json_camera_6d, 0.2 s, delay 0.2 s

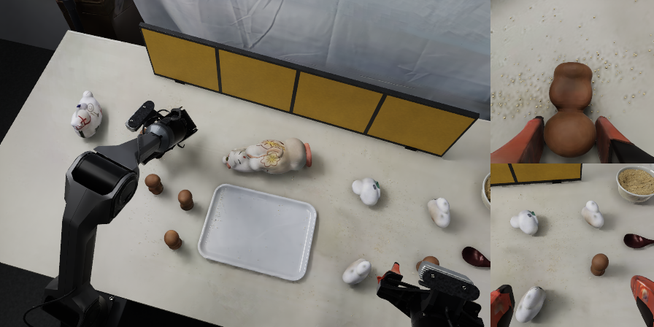R 318 207 740, 29 -34 89, 93 33 -18, 99. L -230 -54 1094, -40 13 91, 58 -73 36, 38. Camera 985, 0 -43 -90
{"right": {"position": [0.318, 0.207, 0.740], "rotation": [0.231, -0.883, -0.409, 0.927, 0.327, -0.182], "gripper": 0.099}, "left": {"position": [-0.230, -0.054, 1.094], "rotation": [-0.711, -0.668, -0.220, 0.577, -0.732, 0.363], "gripper": 0.038}}

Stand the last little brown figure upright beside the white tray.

{"right": {"position": [0.318, 0.207, 0.740], "rotation": [0.230, -0.883, -0.409, 0.927, 0.327, -0.183], "gripper": 0.100}, "left": {"position": [-0.191, -0.064, 1.031], "rotation": [-0.779, -0.617, -0.111, 0.568, -0.769, 0.293], "gripper": 0.033}}
